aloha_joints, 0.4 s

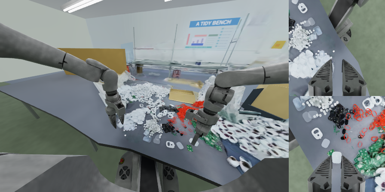R joints 47 -69 -147 -127 107 -67 -15, 79 -295 55, -1 -1 -100, 71 -70 0, 38. L joints -48 52 145 -124 -16 9 -61, 155 201 111, 0 0 -100, -68 73 0, 42. Base. Camera -238 28 561, 87 0 -50, 1 -100 1
[-0.831, 0.908, 2.526, -2.171, -0.286, 0.161, -1.057, 0.35, 0.823, -1.198, -2.568, -2.224, 1.870, -1.176, -0.262, 0.32, 0.000, 0.000, 0.000]

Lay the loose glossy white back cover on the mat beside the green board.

[-0.831, 0.908, 2.526, -2.171, -0.286, 0.161, -1.057, 0.35, 0.985, -1.371, -2.790, -2.248, 1.704, -1.212, -0.204, 0.28, 0.000, 0.000, 0.000]
